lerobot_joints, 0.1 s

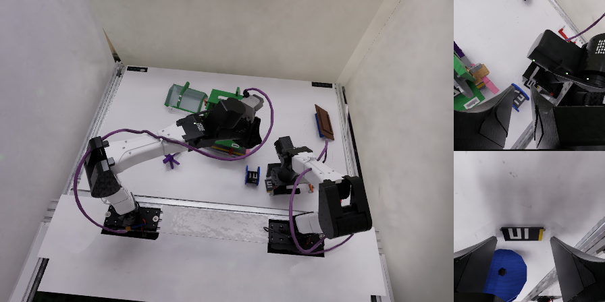R joints 17 80 39 -49 1 97, 184 -214 19, 0 -2 -100, -98 -18 0, 77. L joints -58 96 88 -21 0 -24, 252 -120 252, 46 -73 -50, -67 -66 35, 25. Camera -161 -50 922, 47 3 -88, 10 -99 2
{"right_j1.pos": 16.9, "right_j2.pos": 80.2, "right_j3.pos": 39.2, "right_j4.pos": -49.2, "right_j5.pos": 0.8, "right_j6.pos": 97.5, "right_grip.pos": 88, "left_j1.pos": -58.4, "left_j2.pos": 96.4, "left_j3.pos": 87.6, "left_j4.pos": -21.3, "left_j5.pos": 0.3, "left_j6.pos": -23.8, "left_grip.pos": 28}

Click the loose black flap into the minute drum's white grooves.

{"right_j1.pos": 16.9, "right_j2.pos": 80.6, "right_j3.pos": 39.0, "right_j4.pos": -48.6, "right_j5.pos": 1.1, "right_j6.pos": 97.3, "right_grip.pos": 88, "left_j1.pos": -58.4, "left_j2.pos": 96.4, "left_j3.pos": 87.6, "left_j4.pos": -21.3, "left_j5.pos": 0.3, "left_j6.pos": -23.8, "left_grip.pos": 28}
